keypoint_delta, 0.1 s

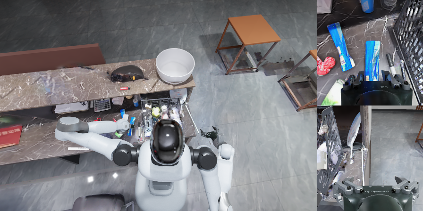R 396 1228 465, -17 58 80, 98 -1 22, 102. L -240 1324 517, 6 93 37, 99 -1 -14, 42. Camera 1382, 0 88 48, 100 0 0

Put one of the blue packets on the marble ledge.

L484478497458499508541498497
